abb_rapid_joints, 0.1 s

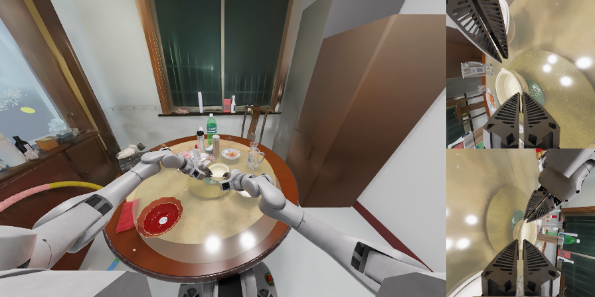R joints -54 -32 -48 -115 -62 -29 46, 466 16 93, 74 35 -57, 52 25 82, 12. L joints 37 38 32 -76 46 -34 -45, 525 113 64, 48 -51 -72, -45 57 -69, 6. Base. Camera -117 25 636, 86 0 -50, 1 -100 0
T_ROB_R: MoveAbsJ [-53.9,-31.6,-48.4,-115.0,-62.3,-28.5,46.4], vmax, fine, tool0;
T_ROB_R: g_MoveTo 12.1;
T_ROB_L: MoveAbsJ [37.5,37.8,32.1,-75.9,46.2,-34.3,-45.2], vmax, fine, tool0;
T_ROB_L: g_MoveTo 5.6;
Set_base [0.0,0.0,0.0];

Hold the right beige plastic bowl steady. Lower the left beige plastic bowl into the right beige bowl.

T_ROB_R: MoveAbsJ [-53.9,-31.8,-48.3,-116.0,-62.5,-28.8,47.2], vmax, fine, tool0;
T_ROB_R: g_MoveTo 12.3;
T_ROB_L: MoveAbsJ [37.5,37.8,32.2,-75.9,46.4,-34.3,-45.1], vmax, fine, tool0;
T_ROB_L: g_MoveTo 0.0;
Set_base [-0.2,0.0,0.0];
